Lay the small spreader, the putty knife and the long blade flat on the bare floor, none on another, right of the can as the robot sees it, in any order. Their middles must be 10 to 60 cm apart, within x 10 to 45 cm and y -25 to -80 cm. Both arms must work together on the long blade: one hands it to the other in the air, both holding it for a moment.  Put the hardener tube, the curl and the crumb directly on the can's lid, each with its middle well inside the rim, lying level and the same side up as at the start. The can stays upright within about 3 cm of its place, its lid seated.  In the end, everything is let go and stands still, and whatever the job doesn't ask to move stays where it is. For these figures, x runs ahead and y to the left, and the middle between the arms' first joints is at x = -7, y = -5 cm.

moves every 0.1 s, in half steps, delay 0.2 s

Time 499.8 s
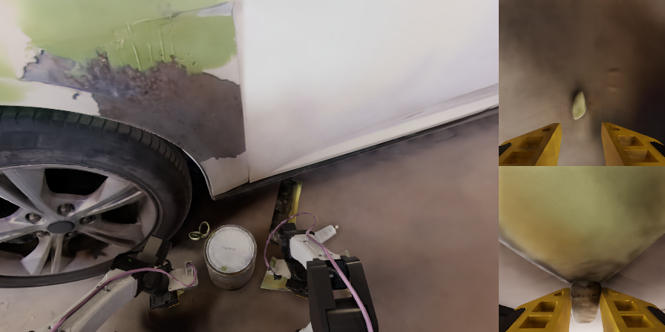C549 R548718304534591478543506590022 L445713300524597506529499404032

R498500502
R498500504
R499500506
R497502508
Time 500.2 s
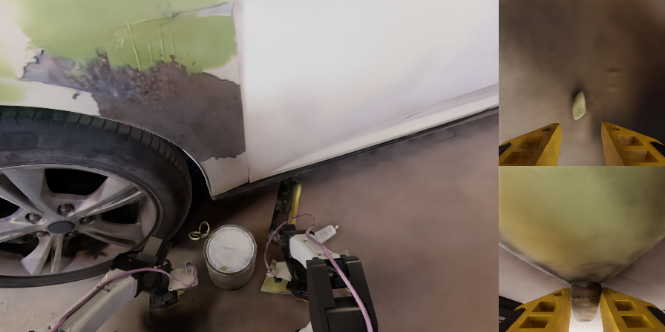C549 R548718302534590474543510590022 L445713300524597506529499404032

R497500508
R497500508
R499500508
R499500508
R499500508
R499500508
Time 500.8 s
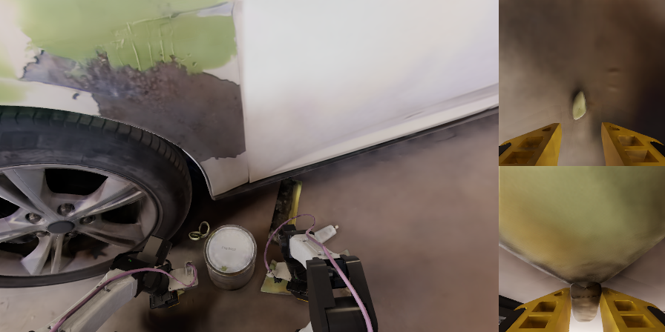C549 R548718302534591474542510590022 L445713300524597506529499404032

R499500508
R499500508
R501500512
R502500518
R502500522
R504500521
R502500516
R502498514
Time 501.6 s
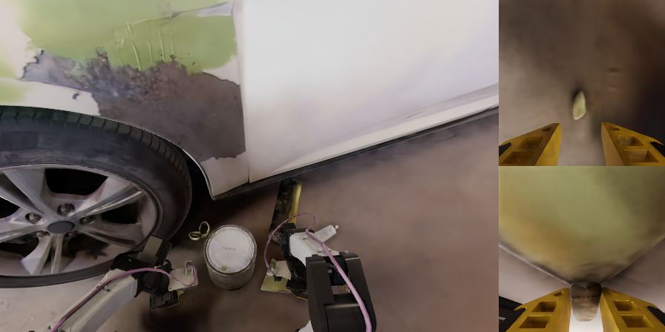C549 R548718303533591474542511590022 L445713300524597506529499404032

R503498512
R503498512
R503498510504498498518
R501498510504498498518
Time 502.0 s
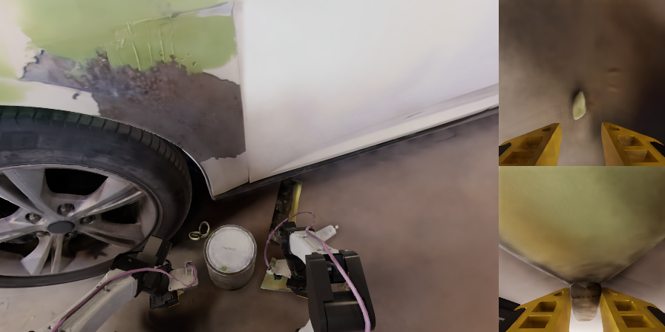C549 R548718304533591474542511590022 L445713300524597506529499404032

R501498510504500498514
R501498508
R501500508
R501500506
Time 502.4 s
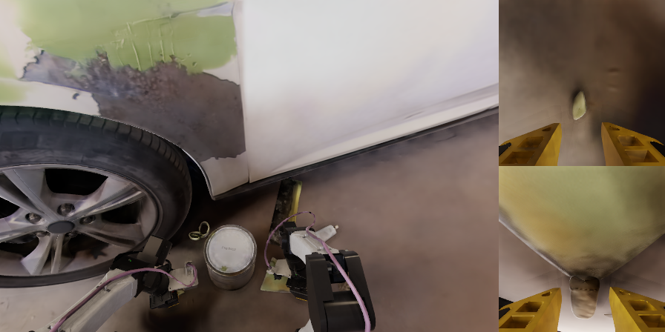C549 R548718304533591474542510590038 L445713300524597506529499404032

R502500504
hold
R502486500
R502474500
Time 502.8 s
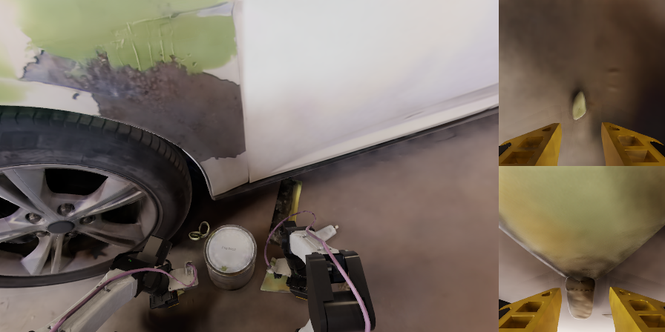C549 R548718305533591475542509590038 L445713300524597506529499404032

R493456511503498508500
R484440518504494519500
R468450533506490535500
R455468539505488547500
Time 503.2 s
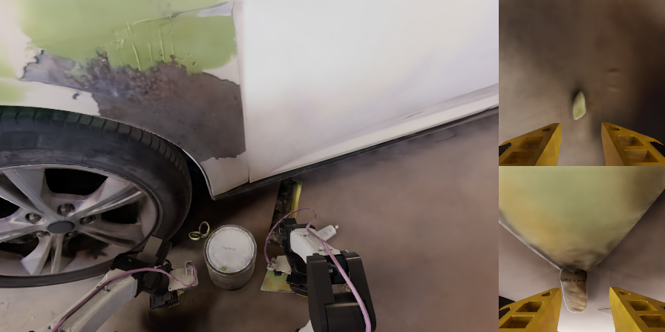C549 R547715308533592477542508591038 L445713300524597506529499404032

R445490542502486555500
R438498548504484559500
R433504557505484561500
R429506563509484561500
